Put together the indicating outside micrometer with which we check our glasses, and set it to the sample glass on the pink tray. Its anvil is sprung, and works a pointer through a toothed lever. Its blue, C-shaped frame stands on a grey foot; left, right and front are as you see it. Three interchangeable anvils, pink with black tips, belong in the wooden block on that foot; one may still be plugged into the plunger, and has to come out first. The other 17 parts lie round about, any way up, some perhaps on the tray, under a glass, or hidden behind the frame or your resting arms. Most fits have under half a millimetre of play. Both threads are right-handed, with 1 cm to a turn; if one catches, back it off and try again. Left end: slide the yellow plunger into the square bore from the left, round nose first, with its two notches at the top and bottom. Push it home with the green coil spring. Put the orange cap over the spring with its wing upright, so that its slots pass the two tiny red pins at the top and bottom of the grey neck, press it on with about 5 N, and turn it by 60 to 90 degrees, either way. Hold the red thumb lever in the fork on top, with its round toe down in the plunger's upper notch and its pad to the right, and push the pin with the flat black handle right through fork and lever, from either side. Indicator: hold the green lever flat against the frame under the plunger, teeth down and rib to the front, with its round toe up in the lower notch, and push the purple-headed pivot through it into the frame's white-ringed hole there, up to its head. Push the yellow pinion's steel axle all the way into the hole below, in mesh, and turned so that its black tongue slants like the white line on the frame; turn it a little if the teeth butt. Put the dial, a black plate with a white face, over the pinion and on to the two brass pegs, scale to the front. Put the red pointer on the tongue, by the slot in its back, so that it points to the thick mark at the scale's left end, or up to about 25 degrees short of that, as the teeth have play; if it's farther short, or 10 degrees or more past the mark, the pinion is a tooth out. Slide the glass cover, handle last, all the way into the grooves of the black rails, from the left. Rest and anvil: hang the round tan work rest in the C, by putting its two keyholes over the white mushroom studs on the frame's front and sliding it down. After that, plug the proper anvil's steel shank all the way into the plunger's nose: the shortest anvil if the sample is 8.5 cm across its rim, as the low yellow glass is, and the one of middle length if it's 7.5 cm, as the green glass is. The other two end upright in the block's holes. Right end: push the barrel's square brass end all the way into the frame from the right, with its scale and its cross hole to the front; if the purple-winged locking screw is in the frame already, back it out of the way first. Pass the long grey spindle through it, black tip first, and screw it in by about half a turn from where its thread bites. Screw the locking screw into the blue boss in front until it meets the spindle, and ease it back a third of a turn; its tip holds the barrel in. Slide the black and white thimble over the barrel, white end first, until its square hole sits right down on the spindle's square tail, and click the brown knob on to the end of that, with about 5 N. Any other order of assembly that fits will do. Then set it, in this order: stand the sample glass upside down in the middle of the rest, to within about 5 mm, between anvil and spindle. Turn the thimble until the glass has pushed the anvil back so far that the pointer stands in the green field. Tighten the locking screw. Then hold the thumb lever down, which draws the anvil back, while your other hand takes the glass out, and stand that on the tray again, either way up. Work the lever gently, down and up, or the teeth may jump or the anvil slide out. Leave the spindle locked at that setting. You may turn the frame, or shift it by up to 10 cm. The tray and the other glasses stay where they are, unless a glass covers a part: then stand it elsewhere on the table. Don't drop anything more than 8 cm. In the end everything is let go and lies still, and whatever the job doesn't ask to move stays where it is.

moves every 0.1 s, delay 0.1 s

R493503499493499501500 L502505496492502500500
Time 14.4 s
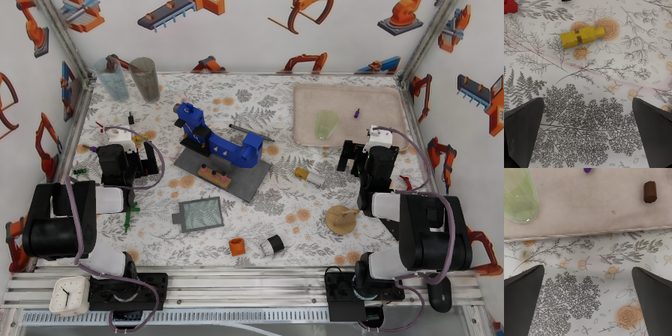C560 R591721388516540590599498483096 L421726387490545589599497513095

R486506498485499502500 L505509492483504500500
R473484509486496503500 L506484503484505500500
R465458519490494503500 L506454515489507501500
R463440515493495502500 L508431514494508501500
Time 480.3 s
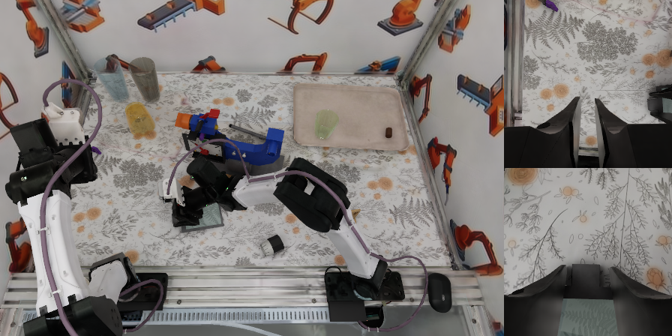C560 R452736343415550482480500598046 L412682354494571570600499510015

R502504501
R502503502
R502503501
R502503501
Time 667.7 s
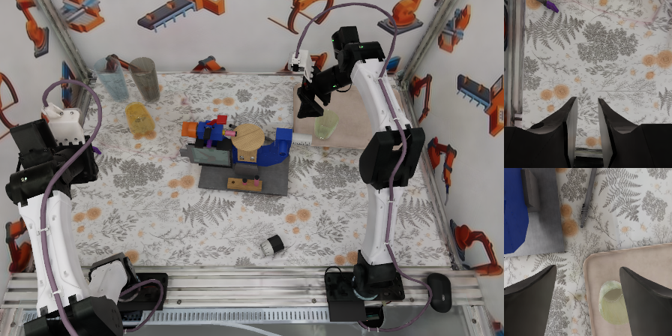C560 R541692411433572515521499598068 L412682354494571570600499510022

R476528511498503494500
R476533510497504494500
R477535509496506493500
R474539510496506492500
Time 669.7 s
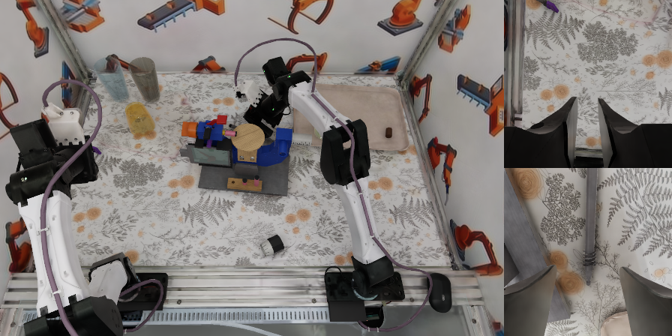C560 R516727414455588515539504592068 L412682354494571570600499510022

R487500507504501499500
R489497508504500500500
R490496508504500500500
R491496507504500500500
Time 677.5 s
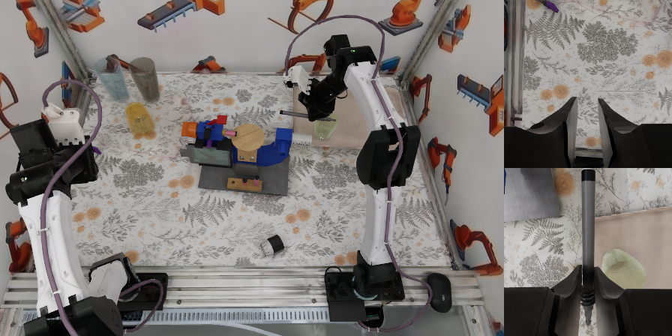C560 R554700407454588513521496598012 L412682354494571570600499510021

R538452475514494501490
R535455471514494501490
R534458467513493501490
R533461465514494501490
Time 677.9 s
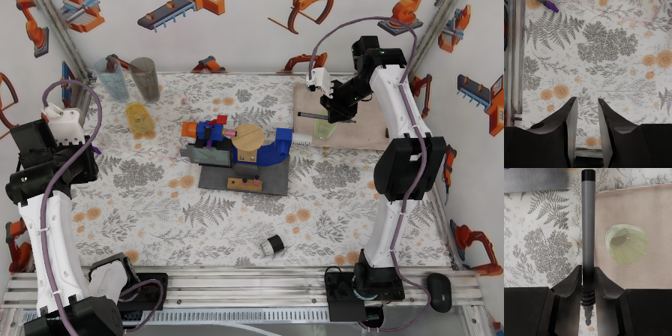C560 R563693400453587516518492598012 L412682354494571570600499510021

R531464463516494500490
R526468464516494500490
R515476470516495500490
R507483479515496500490
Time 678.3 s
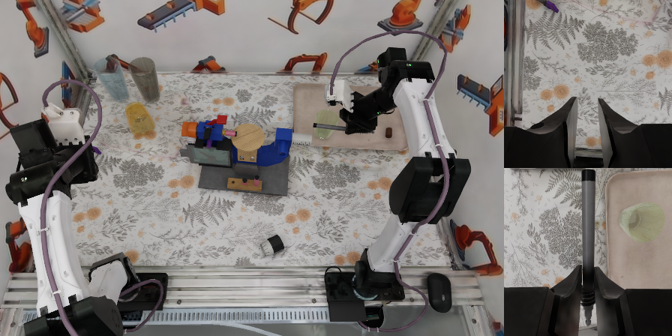C560 R572689385451585519514486598012 L412682354494571570600499510021

R502490485513497499490
R502489493514498499490
R502486498514498499490
R502484499514499499490
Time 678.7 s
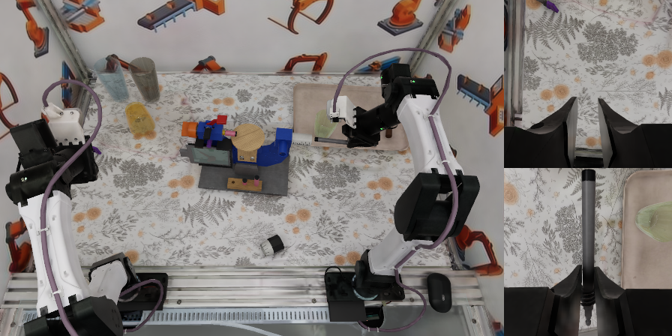C560 R571692379451585517512487598012 L412682354494571570600499510021

R502482501514499499490
R502483500513499499490
R501483500513499500490
R501484499513499500490
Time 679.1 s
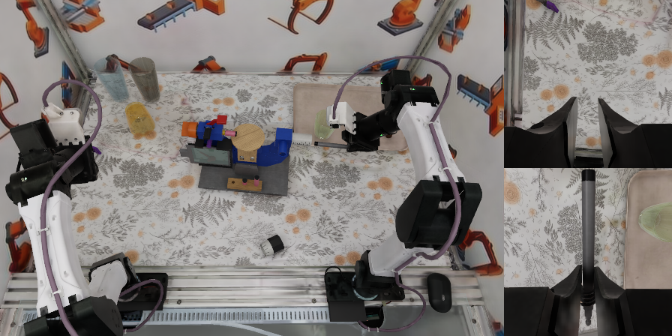C560 R571693376451585519512485598012 L412682354494571570600499510021

R501483501512499500490
R501480504512499499490
R501479507512499499490
R502480506512499499490
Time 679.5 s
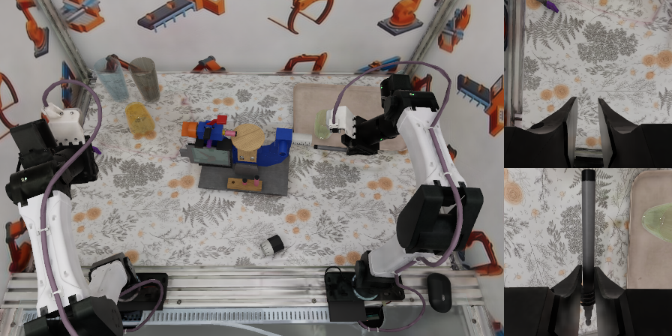C560 R571694375451585520512484598012 L412682354494571570600499510021

R502480506512499499490
R502480505511499499490
R502482504510499499490
R502488504507499500490
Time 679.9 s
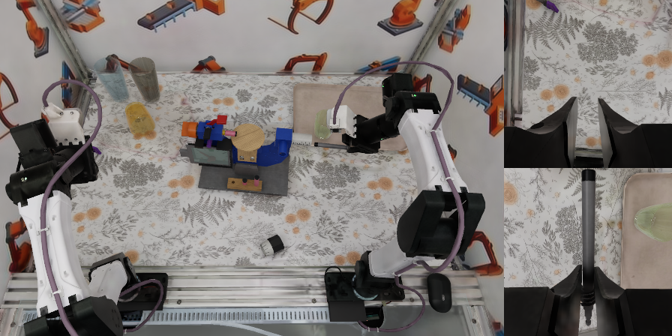C560 R571691375451584524511478597012 L412682354494571570600499510021

R502495504504500500490
R501499503
R501500502
hold
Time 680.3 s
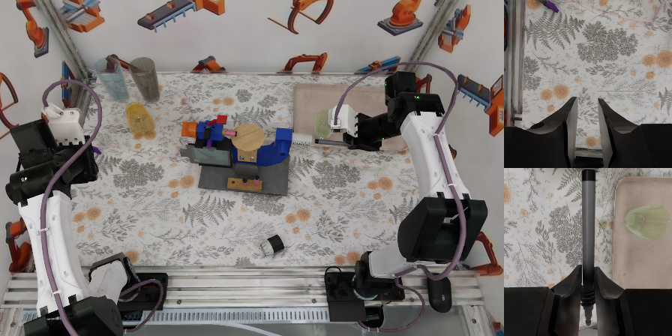C560 R571689376451582528510473596012 L412682354494571570600499510021

hold
hold
L493509511500493500540
L487517522501485499540
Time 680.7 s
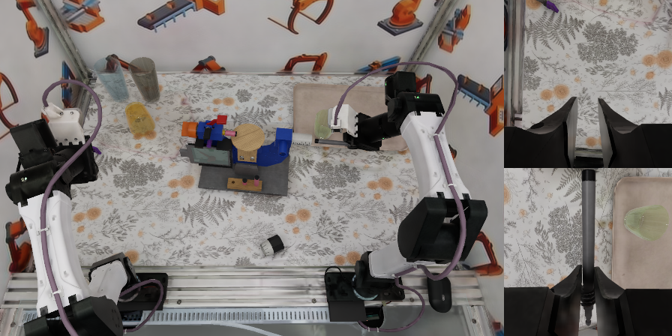C560 R571689376451582528510473596012 L411682354494571570599499510029

L486519524501484500526
L482522529502480500500
L477521533504476501500
L479514529505478501500
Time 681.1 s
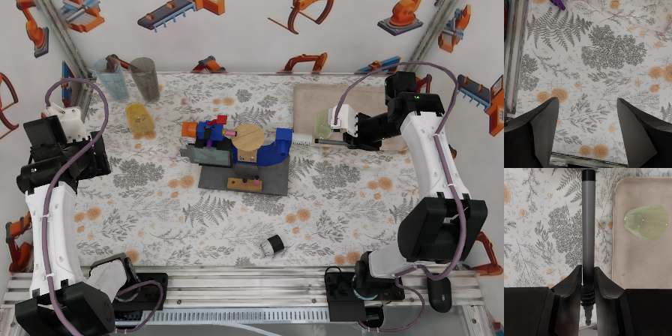C560 R571689376451582528510473596012 L409689360486573567597498523062

L477514532507476501500
L475514534508474502500
L480512528507478502500
L480516529506477501500
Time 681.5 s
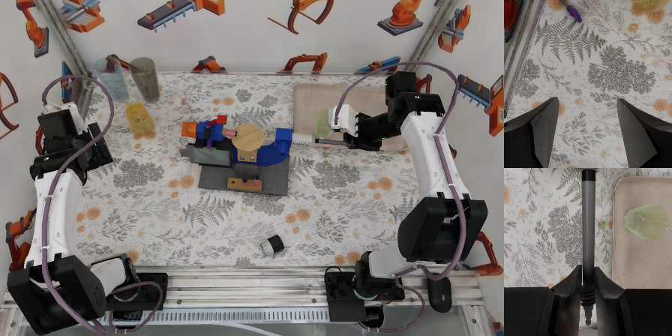C560 R571689376451582528510473596012 L404695368473571564591497542062

L478517531507475501500
L482514526506479501500
L482518525505478501500
L482519526505477501500
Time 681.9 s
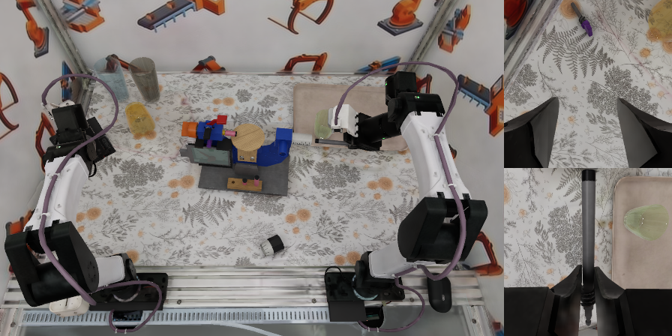C560 R571689376451582528510473596012 L400701376462571559581496558062

L484519525504479501500
L483521527503479501500
L482516531505478502500
L482511532506479503500
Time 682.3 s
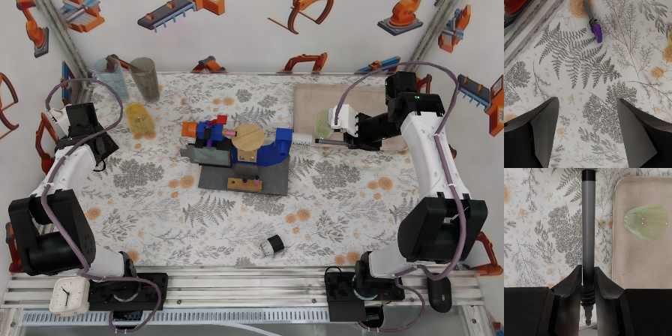C560 R571689376451582528510473596012 L397712381453573549570497572062

L484511530505482503500
L487509525504484503500
L488507523503486503500
L490507520503488503500
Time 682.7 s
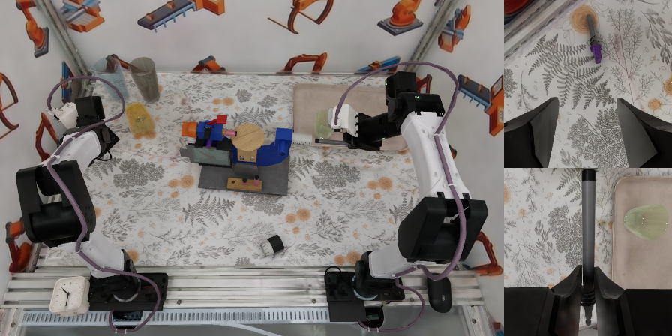C560 R571689376451582528510473596012 L393718389446573541557496582062

L491506516502490502500
L492505513501492502500
L493504512501493503500
L494505509500494503500
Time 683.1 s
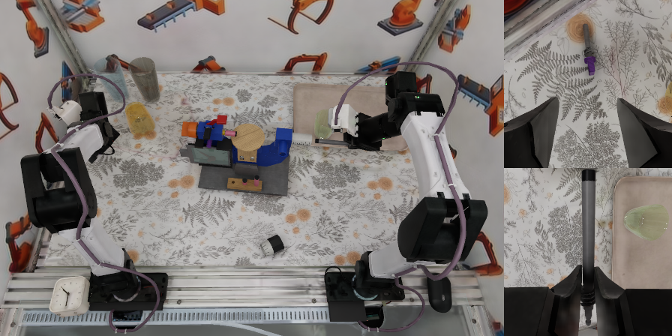C560 R571689376451582528510473596012 L392720393444573539552495585062

L494506508500494503500
L495506508499494503500
L495504508500495503500
L496502506500496503500
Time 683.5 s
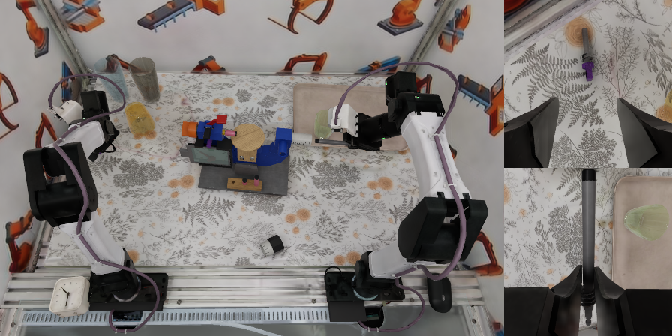C560 R571689376451582528510473596012 L391722395442573537549495587062

L497502503499496503500
L497501502499497503500
L497501502499497503500
L497502501499497503500
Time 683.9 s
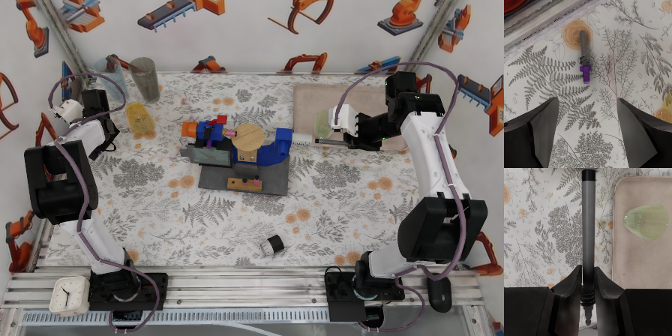C560 R571689376451582528510473596012 L390722395442573536548495588062

L497502501499497503500
L498501501499498502500
hold
hold
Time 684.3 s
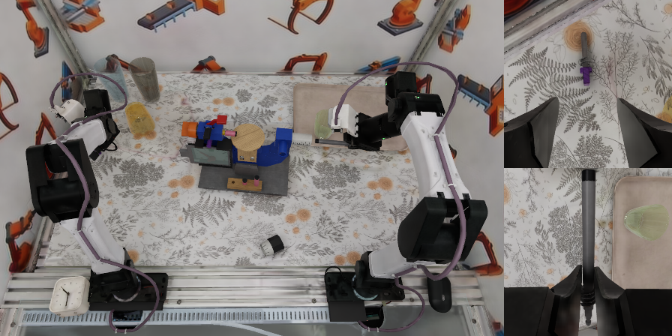C560 R571689376451582528510473596012 L390723396440572535547496588062

hold
L500502498
L501502498
L501502499
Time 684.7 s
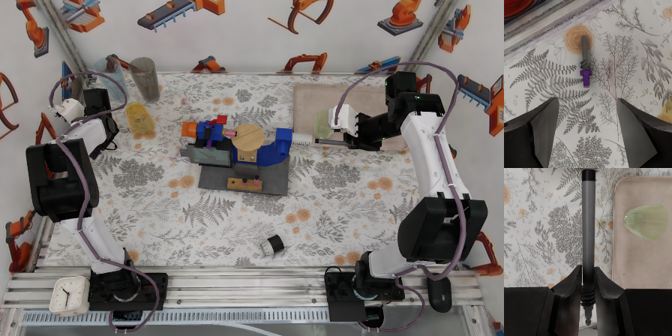C560 R571689376451582528510473596012 L389722396439571535546496589062

L501502498
L501502499
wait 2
L499503502501500500461
L497504506503500500461
L494509507503499500476
L491513509504499501500
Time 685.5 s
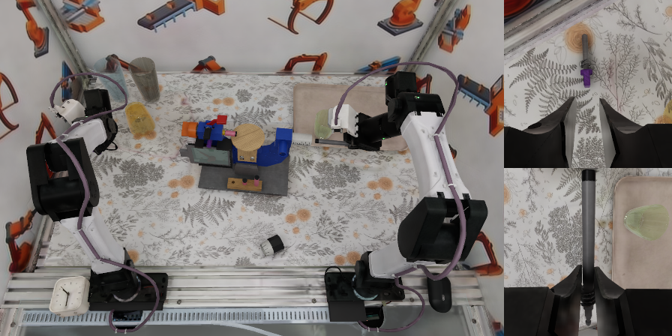C560 R571689376451582528510473596012 L390723396439571534546497589024

L492509509505499501500
L492509506504499501500
L492508502502499500500
L492510500
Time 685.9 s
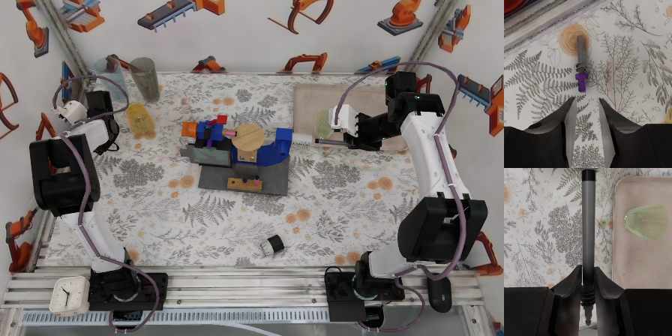C560 R571689376451582528510473596012 L389726398439571535546496589024

L492511499
L491510501501498500500
L490510502
L490511502500498500500
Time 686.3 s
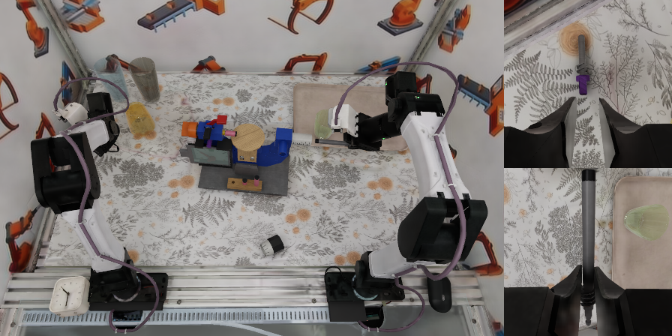C560 R571689376451582528510473596012 L389729398439572533545498589024

L489508504
L490503505
L491497506504499500500
L491494507505499501500
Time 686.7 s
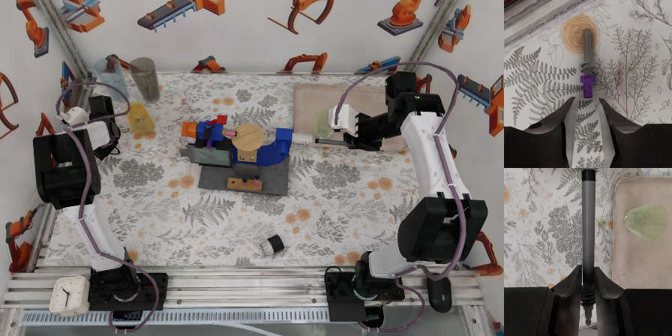C560 R571689376451582528510473596012 L388733397439573530545501589024

L491494507505499501500
L492494508505499501500
L492494507505499501500
L493495506504499500500
L496496505
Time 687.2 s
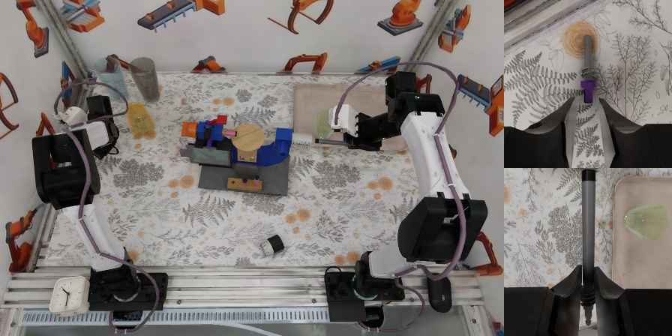C560 R571689376451582528510473596012 L386733397438572531544499590024

L499497504
L501498503
L502500501
hold
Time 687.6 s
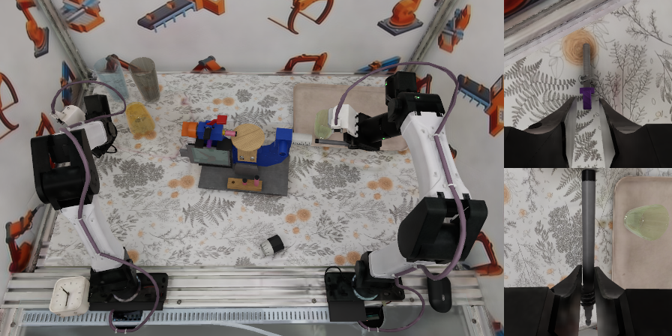C560 R571689376451582528510473596012 L385732398438572532543497590024

hold
hold
L501500500500500500476
L500500500500500500476
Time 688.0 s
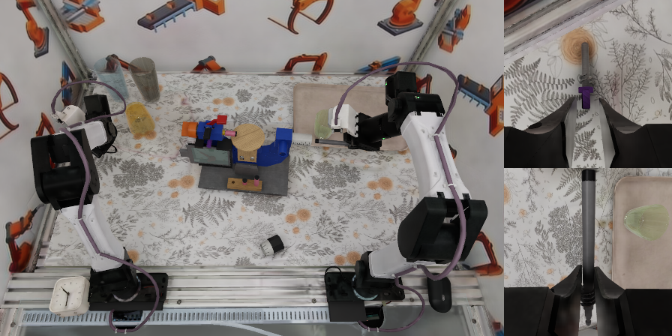C560 R571689376451582528510473596012 L386732398438572532543497590017

L500500500500500500489
L500500500500500500493
L500500500500500500493
L500500500500500500493
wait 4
L501496496497500500493
L502491492495500499493
L511474500499502500493
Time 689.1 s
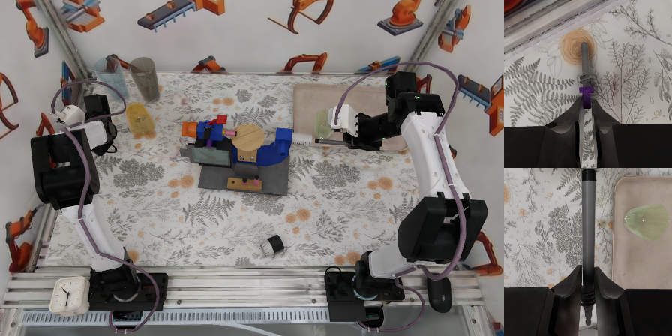C560 R571689376451582528510473596012 L386732399438572532543496590007

L521459507502503500493
L536448515507505500493
L550439523511507500493
L555441520511506499493
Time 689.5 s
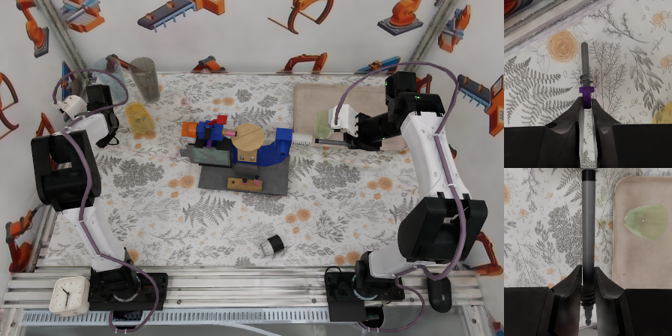C560 R571689376451582528510473596012 L391723404440571538547493588007

L553449512509505498493
L551453505508504498493
L551453501508504498493
L554448499509504498493
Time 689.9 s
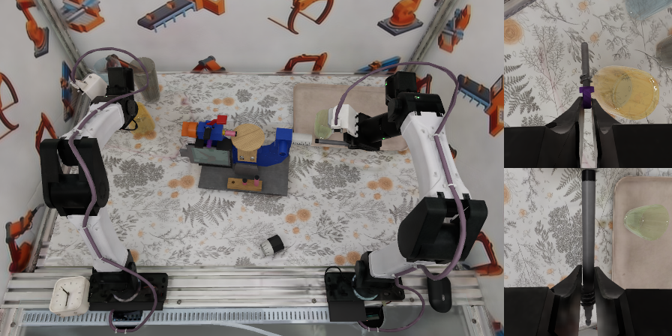C560 R571689376451582528510473596012 L410709412447567552556481581007

L555444498510504498493
L555443490511505496493
L554443483511505494493
L550447474511506492493
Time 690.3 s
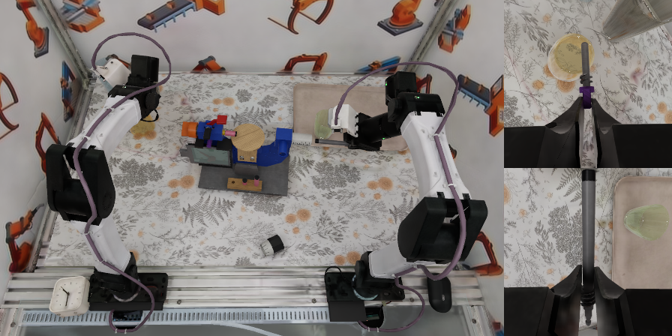C560 R571689376451582528510473596012 L430695414456563564562470572008

L547448471512507490493
L538456466511507488493
L533467463509508488493
L529479461507508488493
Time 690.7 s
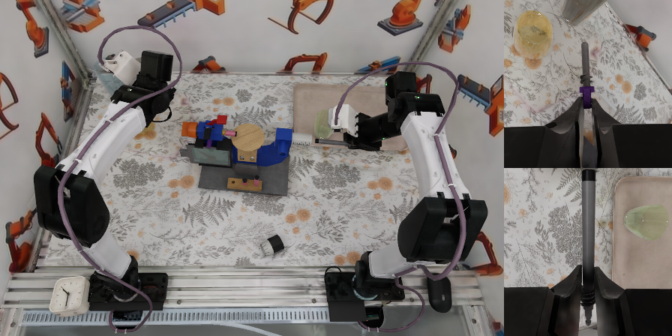C560 R571689376451582528510473596012 L445678408468557576565454561008

L523490470504507491493
L522491469504508490493
L522488466506509488493
L523486463507510487493
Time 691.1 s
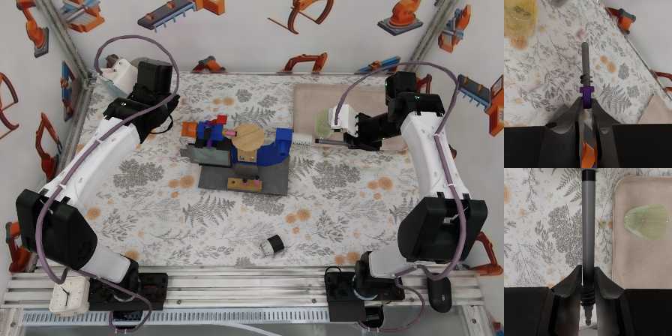C560 R571689376451582528510473596012 L452674399479556580565446554008

L522482460510510485493
L521483460510511484493
L519488458510511484493
L519492458510512484493
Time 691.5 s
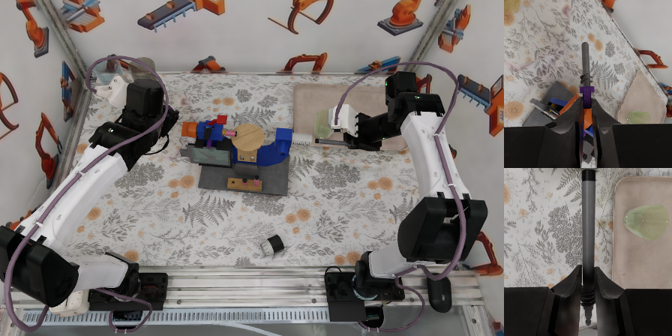C560 R571689376451582528510473596012 L456671386493552585562436544008

L518495457510513483493
L517497461510512484493
L518501462511513484493
L520505462512515483493
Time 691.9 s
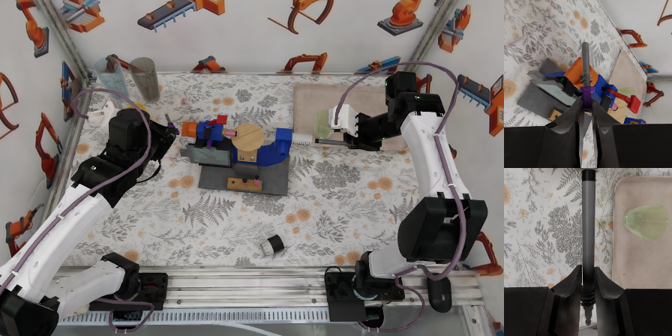C560 R571689376451582528510473596012 L459671372509545589557425533008

L519506468510514485493
L522507470511514484493
L526508471512514482493
L523509476510512484493
